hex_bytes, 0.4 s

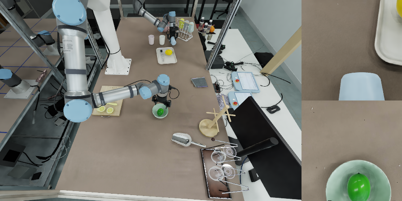R 61 890 548, 0 100 0, 91 0 -40, 88. L 262 970 1579, 10 94 -34, -96 0 -28, 68. Camera 1009, -2 83 56, 100 3 0

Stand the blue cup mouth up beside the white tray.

80080080080080080000080080180B800800800AF8
